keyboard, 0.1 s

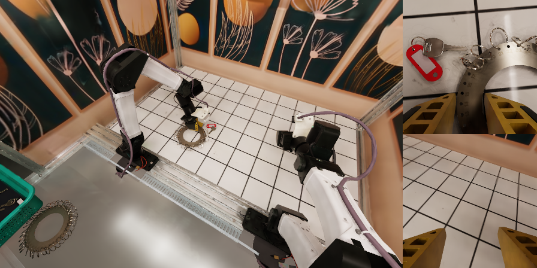R 337 480 379, 18 47 86, 98 -14 -12, 56. L -14 619 529, 39 88 -27, -55 -1 -83, 28. Camera 637, 0 79 62, 100 0 0

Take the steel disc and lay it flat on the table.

R> a13 r3 s2 k3 q4 x1 L> d13 r7 s2 e1 x28
